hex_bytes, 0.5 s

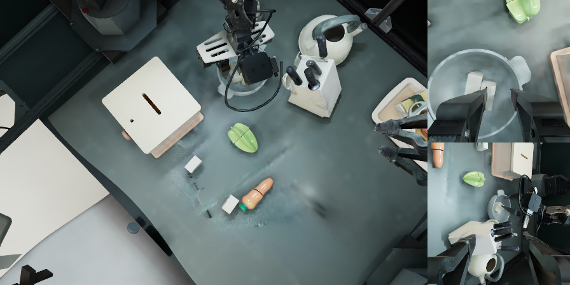R 254 448 60, -64 64 42, -46 -76 46, 55. L 39 652 243, 2 95 -30, -91 -11 -41, 30. Camera 713, 0 99 13, 100 0 0

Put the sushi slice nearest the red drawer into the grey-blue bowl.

7F58007F97F87F58061E087A8466D88047F78027B5
